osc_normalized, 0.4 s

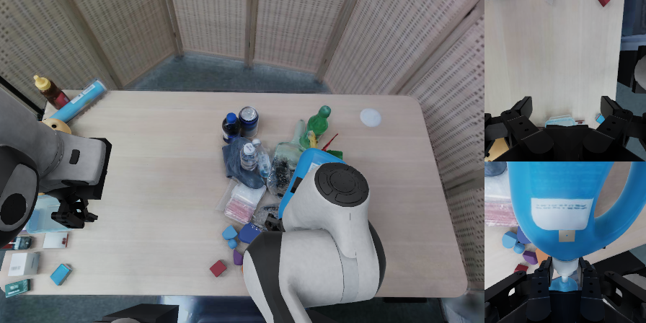R 263 -143 181, -12 4 -99, -39 -92 1, 30. L 326 254 300, -2 -2 -100, -100 -2 2, 85. Camera 192 -26 854, 36 -1 -93, 3 -100 2

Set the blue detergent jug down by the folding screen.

[0.002, -0.556, -0.036, 0.017, 0.045, 0.080, 1.00, 0.000, 0.000, 0.000, 0.000, 0.000, 0.000, -1.00]
